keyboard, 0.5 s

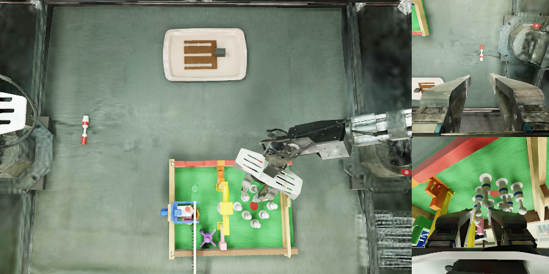R 117 789 9, -27 86 -44, 88 4 -47, 21. L -297 522 115, 1 100 1, -100 1 0, 26. Camera 858, 2 98 18, 100 -2 0

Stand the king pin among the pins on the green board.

R> d10 r64 w8 i2 q5 j2 L> d28 f53 i2 q1 j1 z9
